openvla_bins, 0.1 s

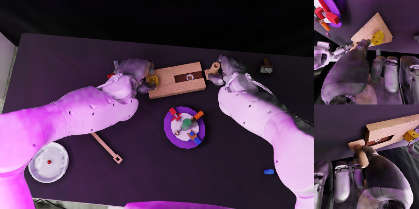R 202 -118 970, -28 4 96, -60 78 -21, 24, tips -46 -79 198, -43 -113 198, -24 -78 97, -4 -79 90, 16 -86 80. L -18 -89 924, 34 17 92, -19 -95 25, 34, tips -45 79 195, -44 121 195, -24 82 99, -5 83 92, 16 87 82. Camera 953, 0 -26 -97

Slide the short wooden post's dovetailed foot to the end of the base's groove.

128 128 128 128 128 128 0 128 128 128 128 128 128 128 128 128 128 128 128 128 128 128 129 128 129 128 128 128 99 128 128 128 128 128 128 128 128 128 128 128 128 128 128 128
